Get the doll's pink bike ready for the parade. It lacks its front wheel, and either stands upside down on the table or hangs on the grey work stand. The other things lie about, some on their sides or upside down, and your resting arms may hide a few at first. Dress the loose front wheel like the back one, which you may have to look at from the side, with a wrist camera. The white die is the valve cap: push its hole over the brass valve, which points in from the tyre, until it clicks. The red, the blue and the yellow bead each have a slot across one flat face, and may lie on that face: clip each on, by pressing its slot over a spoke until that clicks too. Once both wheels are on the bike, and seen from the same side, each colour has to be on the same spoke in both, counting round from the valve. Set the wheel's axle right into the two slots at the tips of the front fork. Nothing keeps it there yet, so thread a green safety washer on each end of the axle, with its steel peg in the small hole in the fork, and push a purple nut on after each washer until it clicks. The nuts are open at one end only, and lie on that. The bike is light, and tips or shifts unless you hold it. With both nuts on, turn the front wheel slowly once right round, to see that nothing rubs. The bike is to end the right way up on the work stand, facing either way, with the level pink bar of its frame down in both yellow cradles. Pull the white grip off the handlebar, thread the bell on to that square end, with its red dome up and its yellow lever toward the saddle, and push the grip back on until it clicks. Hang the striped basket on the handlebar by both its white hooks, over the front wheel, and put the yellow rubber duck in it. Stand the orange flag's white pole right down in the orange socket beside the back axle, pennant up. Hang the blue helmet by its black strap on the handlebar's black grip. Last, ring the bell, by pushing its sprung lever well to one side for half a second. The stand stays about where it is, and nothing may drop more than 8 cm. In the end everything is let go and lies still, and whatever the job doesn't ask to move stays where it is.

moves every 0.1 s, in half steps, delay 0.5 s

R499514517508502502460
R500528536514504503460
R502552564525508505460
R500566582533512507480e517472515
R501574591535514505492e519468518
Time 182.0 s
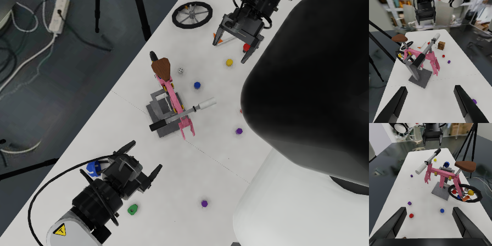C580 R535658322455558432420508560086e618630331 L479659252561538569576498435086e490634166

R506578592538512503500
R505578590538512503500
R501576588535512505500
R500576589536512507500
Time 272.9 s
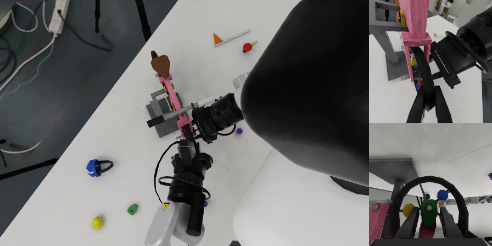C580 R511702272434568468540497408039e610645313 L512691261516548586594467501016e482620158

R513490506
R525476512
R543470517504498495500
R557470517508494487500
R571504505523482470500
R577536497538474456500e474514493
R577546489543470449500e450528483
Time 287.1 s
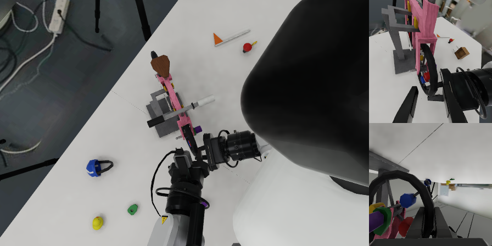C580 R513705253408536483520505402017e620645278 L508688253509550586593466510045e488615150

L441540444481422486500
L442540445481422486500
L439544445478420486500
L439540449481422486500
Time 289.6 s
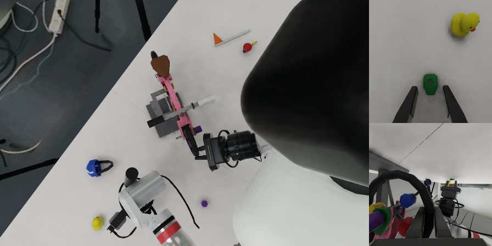C580 R513705253408536483520505402017e620645278 L457728204466584459423500564045e514650180

hold
L499500498497502499460
L500500500499500498460
L501500502500500500468
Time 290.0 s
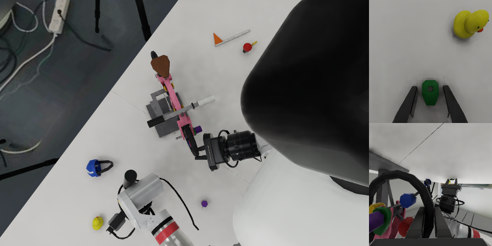C580 R513705253408536483520505402017e620645278 L455730202466584459423500564045e513650180

L501500502500500500471
L502502499500500500471
L502502499500500500471
L499500498
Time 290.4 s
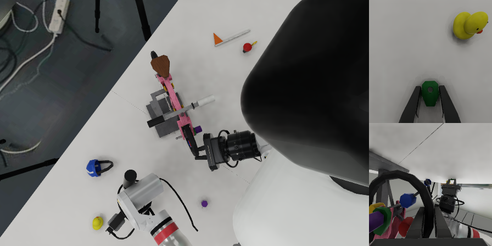C580 R513705253408536483520505402017e620645278 L455730202466584458423500564031e512650180

hold
hold
hold
hold
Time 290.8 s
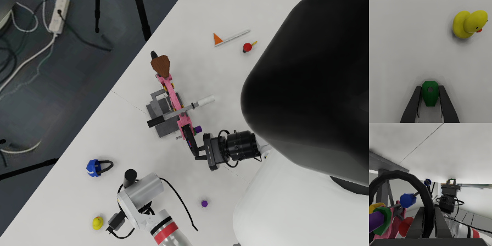C580 R513705253408536483520505402017e620645278 L455730202466584458423500564030e512650180

L501480502
L501460502
L518450531511506483490
L535450559522510468490
L542456585533512459490
L548462598537514454490
L553464604537516451490
L554466606537516451490
L553466604537516451490e448490534
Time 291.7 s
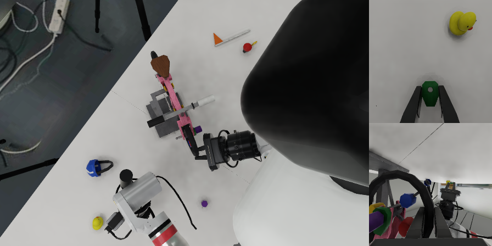C580 R513705253408536483520505402017e620645278 L460722209475591466426505567030e511649179

L555466603537516451490e444484535
L551464598535518452490
L553464601536516449490
L550466596534514453490
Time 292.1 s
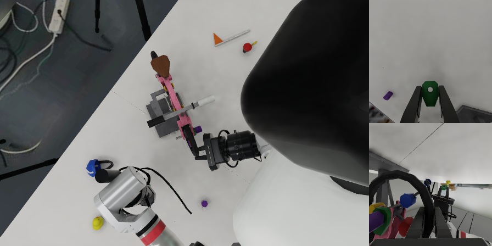C580 R513705253408536483520505402017e620645278 L472715229508599493438511577030e505649184

L545468588530514458490e455476562
L533476564520510469490e458474542
L517486539512508482490
L511494519506504491490
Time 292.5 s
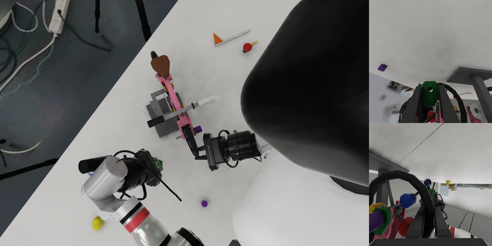C580 R513705253408536483520505402017e620645278 L483709247540591513450510586030e498647192

L504496509
hold
hold
hold
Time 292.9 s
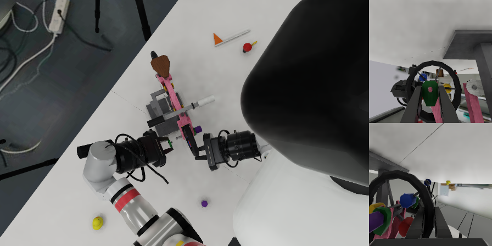C580 R513705253408536483520505402017e620645278 L492704263565572525460505592029e491643204

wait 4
L508498504
L517496508500498500490
L522498507
L519502504e497500481
L520502508e491496479
L521504506
